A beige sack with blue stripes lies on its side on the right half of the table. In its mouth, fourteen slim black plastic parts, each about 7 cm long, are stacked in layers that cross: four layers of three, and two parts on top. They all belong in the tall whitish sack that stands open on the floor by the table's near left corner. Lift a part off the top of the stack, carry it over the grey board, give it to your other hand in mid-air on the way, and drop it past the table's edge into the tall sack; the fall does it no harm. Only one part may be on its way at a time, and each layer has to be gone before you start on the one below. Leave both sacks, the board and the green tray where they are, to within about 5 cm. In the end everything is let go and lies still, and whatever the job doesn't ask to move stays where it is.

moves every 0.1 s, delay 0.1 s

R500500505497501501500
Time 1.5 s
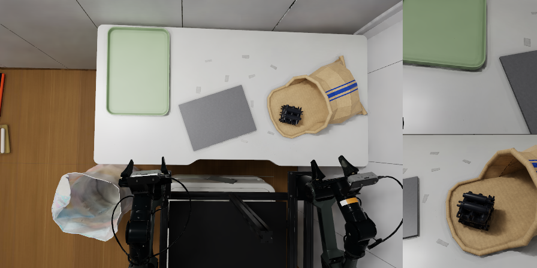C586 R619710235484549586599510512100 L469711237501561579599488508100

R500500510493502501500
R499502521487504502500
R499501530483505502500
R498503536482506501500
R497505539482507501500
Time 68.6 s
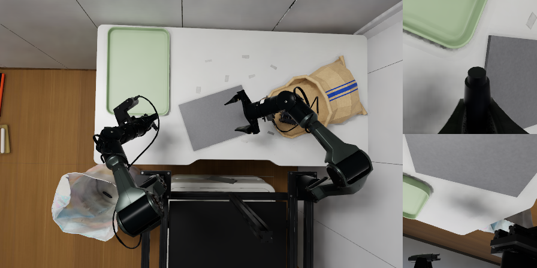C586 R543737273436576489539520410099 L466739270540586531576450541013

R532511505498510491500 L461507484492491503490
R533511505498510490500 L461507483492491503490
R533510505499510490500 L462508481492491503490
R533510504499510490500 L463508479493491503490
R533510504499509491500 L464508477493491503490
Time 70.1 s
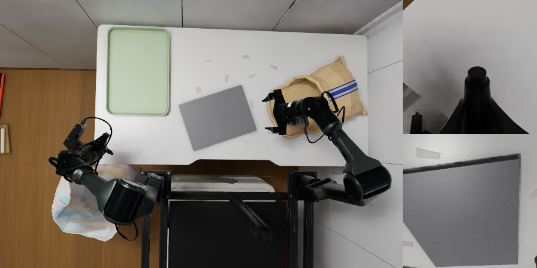C586 R580743276466594501509504401099 L420748243512598514559482578013

R534510499497509490500 L472508464494490505490
R534510498497509490500 L474508463494490505490
R533510497496509491500 L475508463493491505490
R533510498496509491500 L476508462493490505490
R533511497496508490500 L477507461493490505490
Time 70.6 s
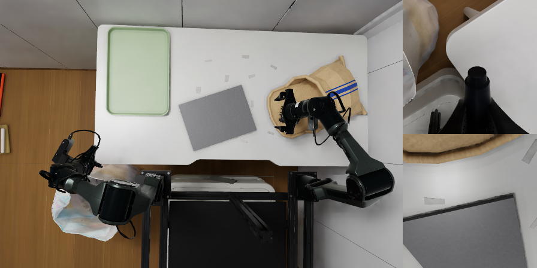C586 R590745277477597502499502400099 L410750230504600507551492586013

R533512497496508490500 L478507459494490505490
R533513497496508490500 L480507459494490505490
R533514497496509490500 L481507458494490505490
R533516496496509490500 L482507458493490505490
R533518496496508491500 L483507457493491505490
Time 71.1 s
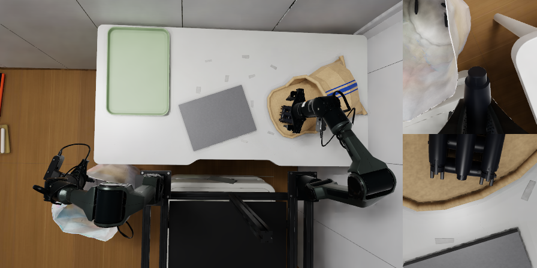C586 R603747278490599502487501401099 L401753213496600498538504592013

R532519497496507492500 L484507457494492505490
R530520498496506493500 L486506458495493504490
R527520498497505495500 L488505461496494503490
R521518498498503496500 L491504470498496502490
R516516498498502497500 L493504475498498502490
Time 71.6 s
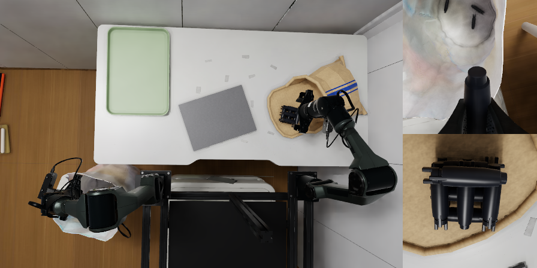C586 R613752277497600500480499402099 L395755198492599491528511595013

R513514498 L495504478
R512513497 L495503480
R511513497 L496503482
R510512497 L497503485499499501490
R508511497 L498502490
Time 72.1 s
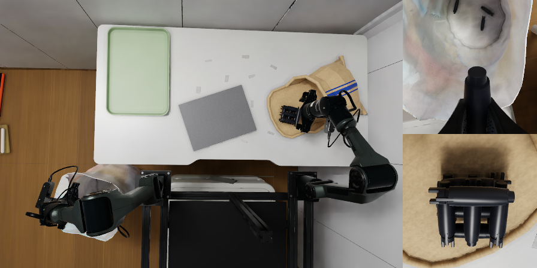C586 R615753278498600500478500403099 L393756192491599490528513595012

R507511496 L498502490
R507511496 L498502489
R508511496 L498502488
R508511496 L499502489
R507510496 L499502492
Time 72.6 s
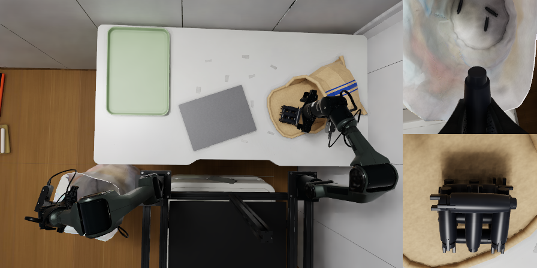C586 R617754278498600500478500403099 L392757189490599489527513595012

R506510496 L500501494
R505509496 L500501496
R505509496 L500501496
R504507497 L500501497
R503504498 L501501497
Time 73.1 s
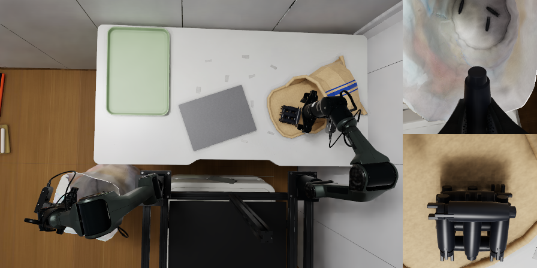C586 R618756277499600499478499402099 L391757188490599489527513595013

R501502500 L501501498
hold
hold
hold
hold
R500503500 L501501500501500499533
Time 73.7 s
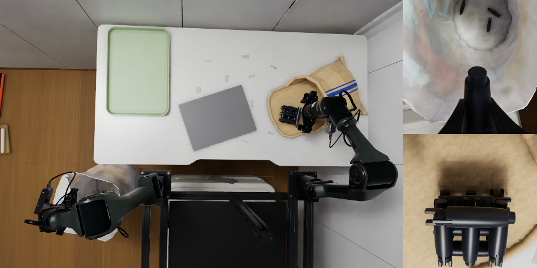C586 R618757277499600498478498402099 L391757187490599489527514595013

R500507500 L501501500501500499533
R500511500 L501501500500500499524
R500512500 L500500501500499500505
R500511500
R500510500
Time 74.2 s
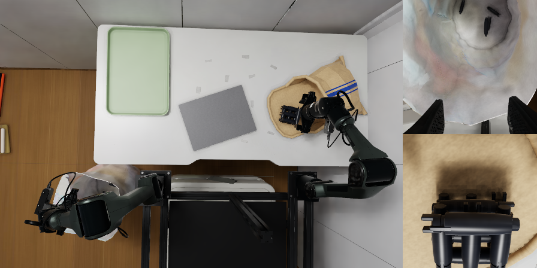C586 R618760277499600498478498402099 L391757187490599489527513595044

R500509500
R500508500
R500508499
R500507499
R501505499
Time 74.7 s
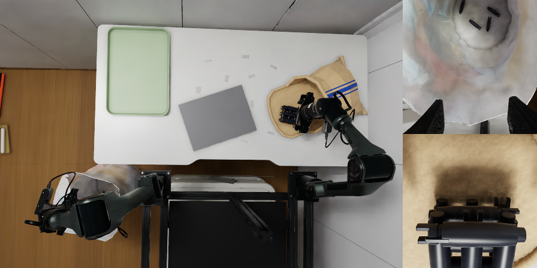C586 R618763277499600499478498402099 L391757187490599489527513595044

R500502500
hold
hold
hold
R500500500500500500460 L502498507
R500500500500500500460 L504497515
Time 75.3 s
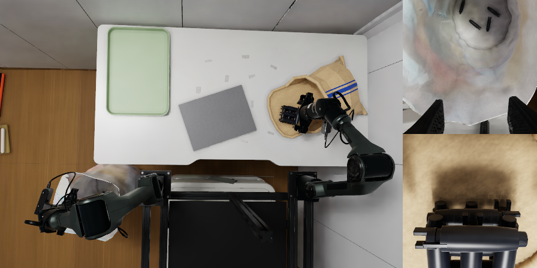C586 R618764277499600499478498402092 L391757187490599489526513596044

R500500500500500500460 L508495527501502499500
R500500500500500500460 L512493535502503498500
R500500500500500500460 L515492539503504498500
R500500500500500500460 L516492541503504497500
R500495500 L517492542505505496500
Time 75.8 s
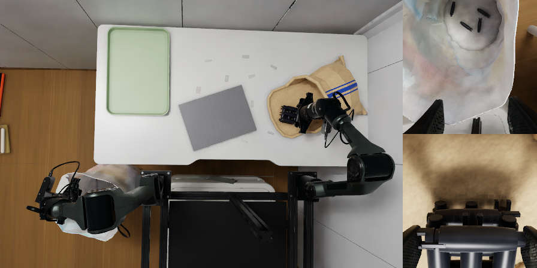C586 R618764277499600499478498402071 L394755200491599491532512594044

R500491500 L517492542506506495500
R499481500 L519492541507507495500
R498472500 L520492541507508495500
R491466502501499501490 L522492541507509494500
R484466502 L523492541507509494500
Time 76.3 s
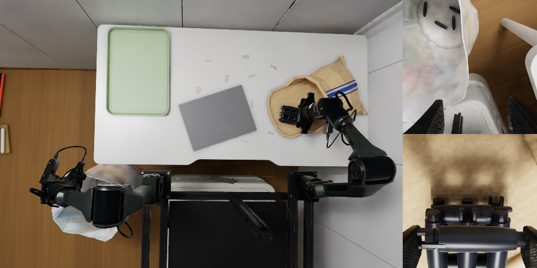C586 R618760276499600497479497402071 L400752215496600499540503592044

R476471500502497503490 L525492540507509494500
R471475499502497505490 L525492539507509494500
R467480499502495508490 L526491538507509494500
R464483499502494510490 L527491537507510494500
R462485500503493511490 L529491536508510495500
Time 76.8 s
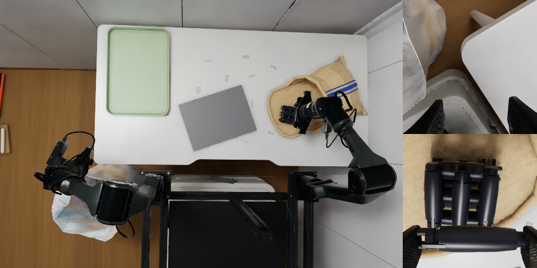C586 R608752276494600498486498401071 L409748233504600508551491585044

R462485500503492511490 L530491535508510495500
R461485500503492512490 L532491534507509494500
R461485501503492512490 L533490533507509494500
R461485501504492512490 L535490532507509494500
R461484501504492512490 L536490531507509494500
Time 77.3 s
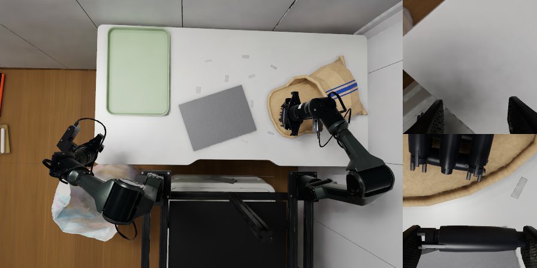C586 R595750274481598498498498400071 L420744246513598516561480577044

R461484502504492512490 L537491529507509494500
R460484503505492512490 L538491527508509494500
R460485503505492513490 L539490525508509494500
R460486502504492513490 L540490524507510494500
R460486502504492512490 L541490523507510494500
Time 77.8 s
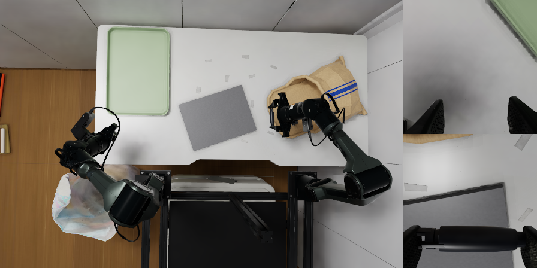C586 R583747273470595498509500400071 L433741256521595522567470567044

R461487502504491512490 L542490521507510493500
R461488502503491512490 L543490519507509493500
R461488502503492512490 L544490517508509494500
R460488501503492512490 L544490515508510494500
R460488501503492512490 L545490514507510494500
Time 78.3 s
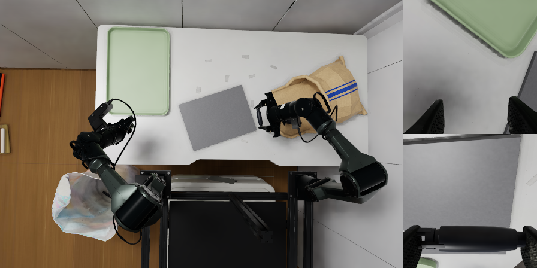C586 R569744273457590496521506402071 L449737265531591527573459555044

R460487501503492513490 L545490513507510494500
R460487501503492513490 L545490511507509494500
R460487501503492512490 L545490509507509493500
R460487501503492512490 L545490508507508494500
R461486501503492512490 L545490507508508494500
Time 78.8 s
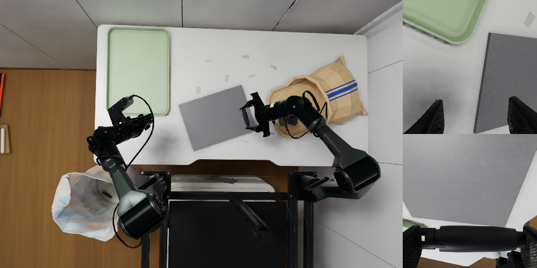C586 R555742272446584492532512406071 L467733269542586530576449540044

R461486500503492513490 L545491506508508494500
R461486500503492513490 L543491506508508494500
R460485499503492513490 L543491505508508495500
R460485499502492512490 L543491504507507496500
R461485498502491512490 L543491503506506496500
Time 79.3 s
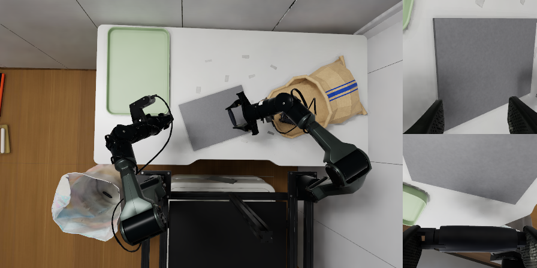C586 R541740273436576488540520411071 L485730271553579531576440525044

R461485497501492511490 L543491502505503496500
R461484496501493510490 L542492501504502497500
R461484495501495508490 L542495501503500498500
R464484495500496507490 L538498502502499498500
R473486496500497505490 L527499502
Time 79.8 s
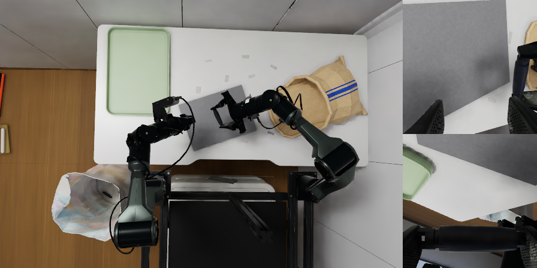C586 R526738272430569484547528416071 L505727270558576530575436516044

R477487497499499504490 L520504505
R480488497498500503490 L517509506
R481488497498500503490 L515511506
R483489497 L513511505
R486490497 L510509504
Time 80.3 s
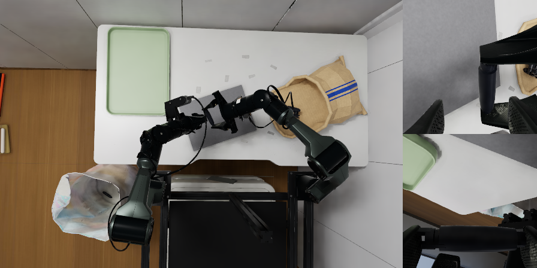C586 R520737272429568483547528416071 L512729272558575531575436516044

R488490498 L507509504
R489490498 L505509504
R489490498 L505509503
R490490498 L505509503
R490491498 L505509503
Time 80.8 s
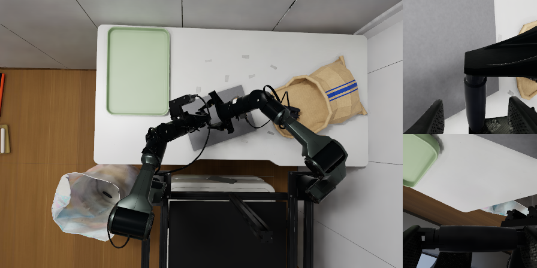C586 R517736272428567482547528416071 L516732273558575531574435517044

R492492498 L503507502
R494492498 L501505501
R495492499 L499504500
R496492499 L499503500
R496492499 L499503500
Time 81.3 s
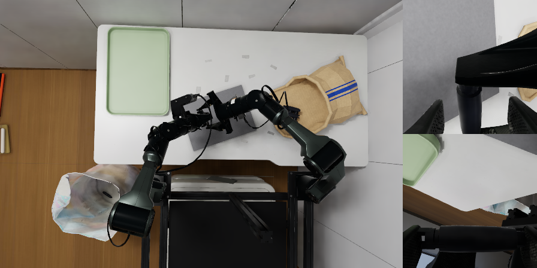C586 R515736272428567482547528416071 L517733274558575531574435517044

R496492499 L499503500
R496493499 L499503500
R498495499
R499497498
R499498498
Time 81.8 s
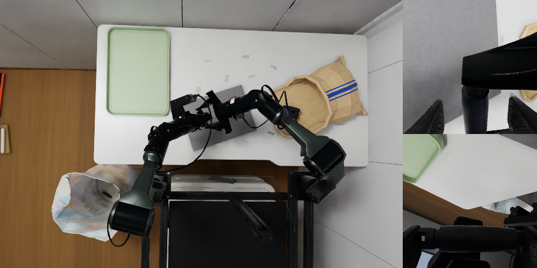C586 R514734272428567482547529416071 L517734274558575531574435517044

R500498499
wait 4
L500500500500500500460
L500500500501500500460
L500500500500500500472
L501499500500500500489
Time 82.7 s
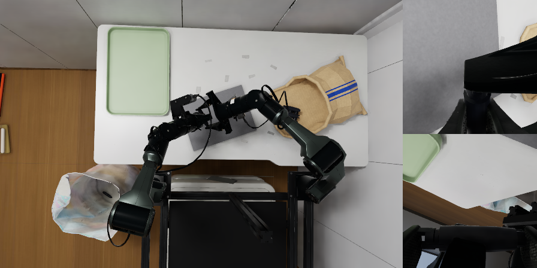C586 R514734272428567482547528416071 L516734274558575532574435517013

L501499500500500500489
L501499500500500500489
hold
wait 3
R501500501500500500530 L495499498
R504500502500500500530 L489499496
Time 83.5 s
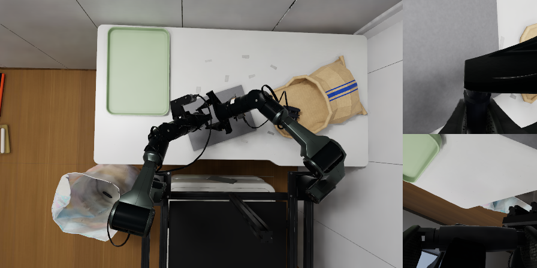C586 R515734272428566482547528416076 L516734274558575532574435517013

R508500503501500500524 L477499494
R513503504500500500505 L467500492
R520506505 L462502492
R525508506 L460503493499501501490
R528509504501499498500 L459504494499500501490
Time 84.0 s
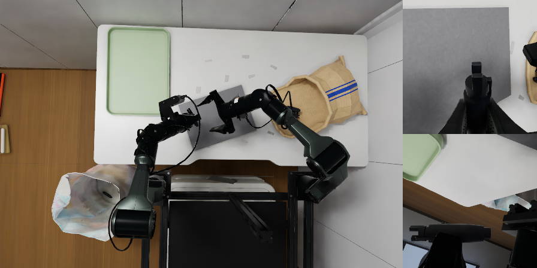C586 R519733272427566483546528416099 L503735274557576533574436519013

R528509503501498498500 L458504494498498502490
R528510501502497497500 L459505494497497502490
R529511501503497496500 L459506493495496503490
R530512500505495494500 L459506494494495503490
R531513500506494492500 L458505494494493504490
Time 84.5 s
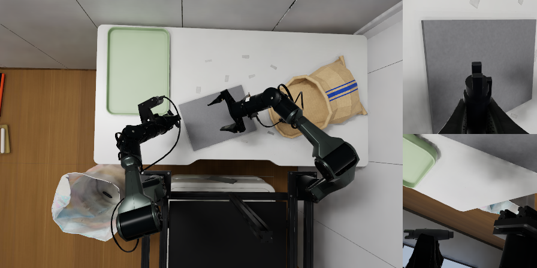C586 R529735273428567483547529417099 L486737272551580533576440527013

R532513500506493491500 L458504494494493504490
R532514500506493490500 L458505493493492504490
R532514499507492489500 L458505491493492503490
R532514499507492489500 L458505490493491503490
R533514499507492489500 L459505488493491504490
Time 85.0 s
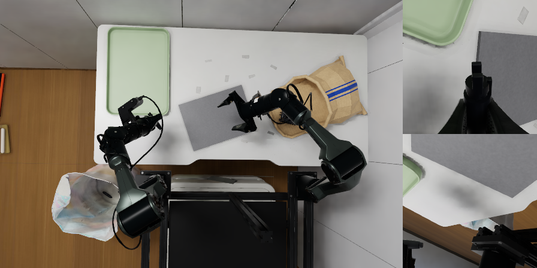C586 R538737273436575483556531423099 L470739270542585531576448539013

R533514500507492489500 L459505487493491504490
R533514500507492489500 L460506485493491504490
R533514500507492489500 L460506484493491503490
R534513500507492489500 L461506482493491503490
R534513500507492489500 L461505481493491503490
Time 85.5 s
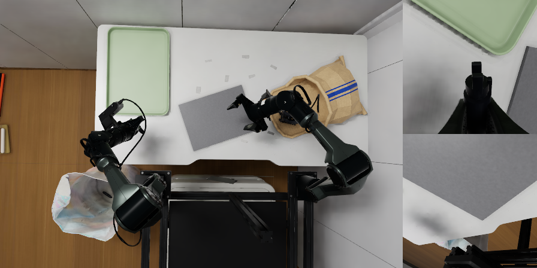C586 R550740272448584486567530432099 L451742265531591528573458554013

R534513500507492489500 L462505479493491504490
R533513500507493489500 L462506478493491504490
R533513500507493489500 L463506476493491504490
R533513501507493490500 L463506475494491504490
R533513503508492490500 L464506474494490504490
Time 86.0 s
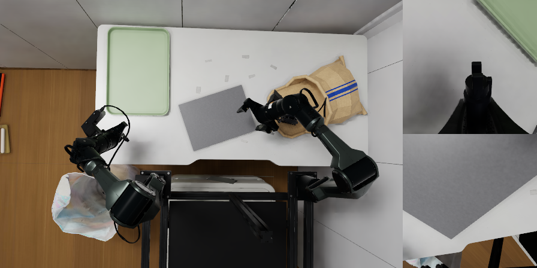C586 R560742271459590488575527440099 L438744257523595523569468565013

R533513504508492489500 L464506473494490505490
R533512504508493489500 L464507472494490505490
R533512505509493489500 L464507470494490505490
R533512505509493490500 L465506469494490505490
R533511505509492490500 L467506467493490506490
